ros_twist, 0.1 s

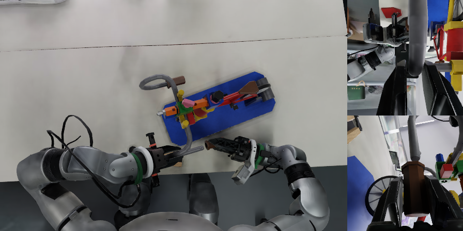R 220 -97 105, 20 97 11, 8 -13 99, 21. L 188 -9 197, 23 -74 -64, 95 32 -2, 12. Camera 176 -7 862, 15 2 -99, 3 -100 -1

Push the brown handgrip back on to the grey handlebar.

right_twist: {linear: {x: -0.016, y: 0.007, z: 0.018}, angular: {x: 0.00, y: -0.03, z: 0.06}}
right_gripper: {position: 0.000}
left_twist: {linear: {x: 0.000, y: 0.000, z: 0.000}, angular: {x: 0.00, y: 0.00, z: 0.00}}
left_gripper: {position: 0.000}
